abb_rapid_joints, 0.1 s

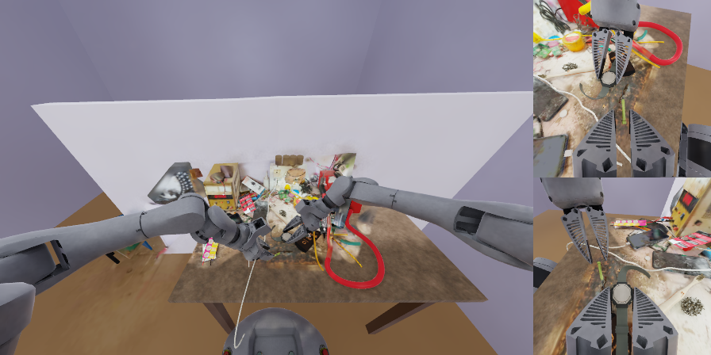R joints 1 -56 -75 -92 24 -11 59, 462 -65 39, -9 63 -77, 99 13 0, 49. L joints 10 62 65 -137 -66 61 6, 382 22 49, 22 -46 -86, -91 -41 -1, 32. Base. Camera 54 26 663, 82 0 -58, -1 -100 -2
T_ROB_R: MoveAbsJ [1.4,-55.7,-74.5,-92.0,24.3,-10.8,59.0], vmax, fine, tool0;
T_ROB_R: g_MoveTo 49.0;
T_ROB_L: MoveAbsJ [9.6,62.3,64.7,-136.6,-65.8,60.7,6.4], vmax, fine, tool0;
T_ROB_L: g_MoveTo 31.8;
Set_base [0.0,0.0,0.0];

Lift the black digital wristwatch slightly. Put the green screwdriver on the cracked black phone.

T_ROB_R: g_MoveTo 38.9;
T_ROB_L: MoveAbsJ [10.0,62.3,64.8,-136.5,-65.8,60.4,6.7], vmax, fine, tool0;
T_ROB_L: g_MoveTo 33.0;
Set_base [-0.1,0.0,0.0];
